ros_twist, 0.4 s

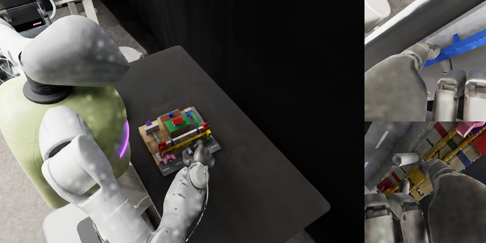R 389 -119 71, 3 72 -69, -100 3 -2, 26, tips -42 -75 199, -38 -108 198, -20 -74 103, 1 -77 96, 20 -84 87. L 200 332 45, 21 -1 -98, 96 22 20, 8, tips -40 84 194, -39 99 193, -20 74 102, 0 76 96, 18 82 86. Camera 68 -598 1023, 30 52 -80, 86 -50 0

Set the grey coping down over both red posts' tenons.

right_twist: {linear: {x: 0.000, y: 0.000, z: 0.000}, angular: {x: 0.00, y: 0.00, z: 0.00}}
right_gripper: {position: 0.029}
right_thumb: {thumb_x: 0.000, thumb_y: 0.000, thumb_z: 0.000}
right_index: {index_x: 0.000, index_y: 0.000, index_z: 0.000}
right_middle: {middle_x: 0.000, middle_y: 0.000, middle_z: 0.000}
right_ring: {ring_x: 0.000, ring_y: 0.000, ring_z: 0.000}
right_little: {little_x: 0.000, little_y: 0.000, little_z: 0.000}
left_twist: {linear: {x: 0.146, y: -0.081, z: 0.063}, angular: {x: -0.03, y: -0.20, z: -0.39}}
left_gripper: {position: 0.000}
left_thumb: {thumb_x: 0.000, thumb_y: 0.000, thumb_z: 0.000}
left_index: {index_x: 0.000, index_y: 0.000, index_z: 0.000}
left_middle: {middle_x: 0.000, middle_y: 0.000, middle_z: 0.000}
left_ring: {ring_x: 0.000, ring_y: 0.000, ring_z: 0.000}
left_little: {little_x: 0.000, little_y: 0.000, little_z: 0.000}
